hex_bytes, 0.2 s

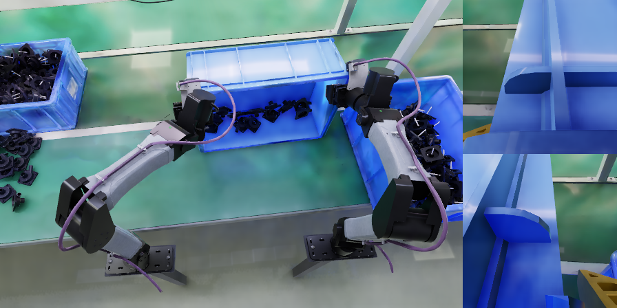R 321 676 603, -16 47 87, 99 1 17, 52. L -128 669 539, -12 46 88, 99 1 13, 53. Camera 938, -2 88 48, 100 2 0

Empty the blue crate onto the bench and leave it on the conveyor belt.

7FD8018027ED7F97FA7218148087FC7F680C7F46FE
